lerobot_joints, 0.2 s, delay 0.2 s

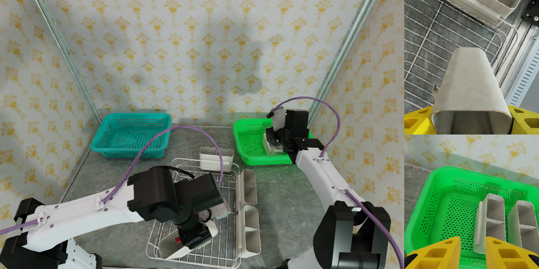R joints -1 89 75 -19 -2 -17, 466 -302 255, 84 3 -55, 18 -96 22, 21. L joints -70 94 101 -80 -1 -8, 99 -24 250, 11 -28 -95, -91 -42 2, 52. Camera -100 -41 810, 70 2 -72, 3 -100 0
{"right_j1.pos": -0.7, "right_j2.pos": 88.5, "right_j3.pos": 75.0, "right_j4.pos": -19.4, "right_j5.pos": -1.8, "right_j6.pos": -16.6, "right_grip.pos": 23, "left_j1.pos": -70.3, "left_j2.pos": 93.8, "left_j3.pos": 101.4, "left_j4.pos": -80.1, "left_j5.pos": -1.1, "left_j6.pos": -8.4, "left_grip.pos": 55}

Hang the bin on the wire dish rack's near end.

{"right_j1.pos": -5.9, "right_j2.pos": 99.1, "right_j3.pos": 80.2, "right_j4.pos": -22.6, "right_j5.pos": -9.2, "right_j6.pos": -10.8, "right_grip.pos": 23, "left_j1.pos": -80.1, "left_j2.pos": 93.2, "left_j3.pos": 98.9, "left_j4.pos": -84.8, "left_j5.pos": -5.8, "left_j6.pos": -5.1, "left_grip.pos": 12}
